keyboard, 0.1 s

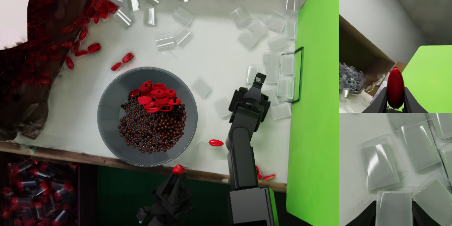R 242 1282 130, 28 82 49, 93 -11 -35, 37. L 22 1072 -87, 18 -55 81, 64 -56 -52, 18. Camera 1298, 0 100 6, 100 0 0

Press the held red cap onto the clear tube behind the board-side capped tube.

R> x7 L> x6
